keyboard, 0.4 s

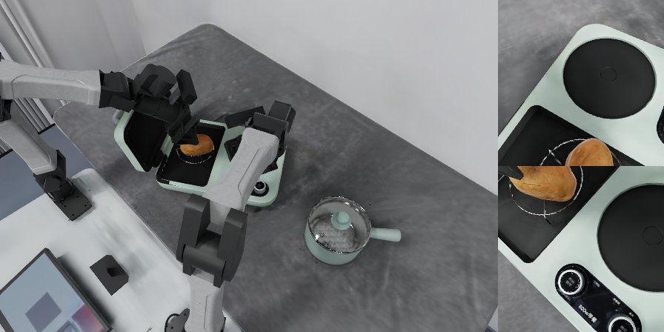R -3 762 484, -36 85 39, 87 15 47, 55. L -160 765 632, 69 69 21, 29 -1 -96, 70. Camera 918, 0 83 56, 100 0 0

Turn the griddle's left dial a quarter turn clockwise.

R> a25 f7 w13 k1 q7 l5 L> a9 r49 w13 q2
